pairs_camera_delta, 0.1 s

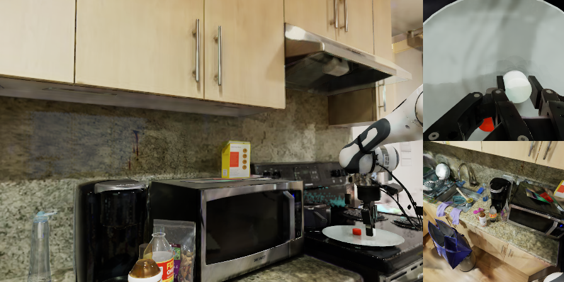R 584 332 1002, 2 100 -6, -67 -3 -74, 32. Camera 390, -1 -100 5

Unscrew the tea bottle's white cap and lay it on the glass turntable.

position x=+1 y=+11 z=-3 rotation rx=+1.5 ry=+1.6 rz=+1.5 grip=-32
